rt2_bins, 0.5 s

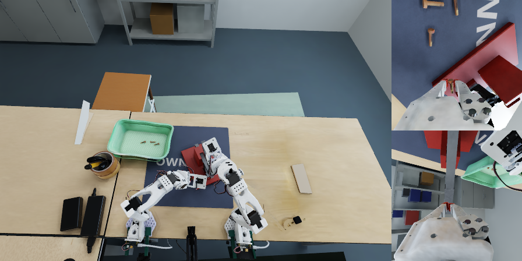R 202 -50 199, 73 44 -53, -53 85 -2, 0. L 167 9 57, 31 -36 -88, 92 -12 38, 8. Camera -103 -3 871, 52 -1 -85, 2 -100 2

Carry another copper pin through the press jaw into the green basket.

0 128 128 128 128 128 128 255 134 110 127 117 78 84 255
